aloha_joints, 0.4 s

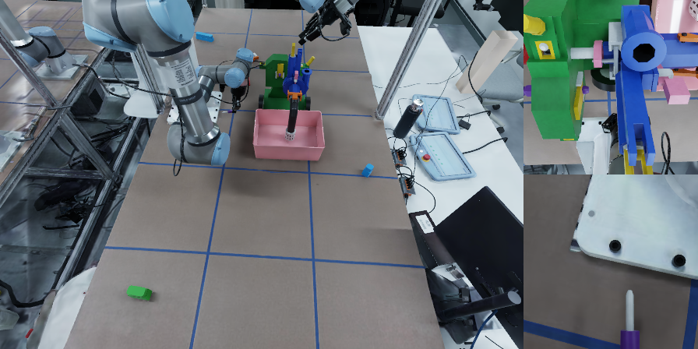R joints 15 -52 101 -101 113 -115, 216 -55 48, -23 -5 -97, -21 98 0, 13. L joints -54 -188 -38 -23 -146 -5, 525 -31 422, -66 3 -75, -4 -100 0, 44. Camera 420 -1132 1012, -3 57 -82, 100 5 0
[-0.936, -3.275, -0.663, -0.408, -2.540, -0.091, 0.51, 0.267, -0.916, 1.758, -1.762, 1.970, -2.007, 0.15]

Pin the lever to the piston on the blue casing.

[-1.009, -3.053, -1.145, -0.478, -2.438, -0.274, 0.51, 0.267, -0.916, 1.758, -1.761, 1.970, -2.007, 0.00]
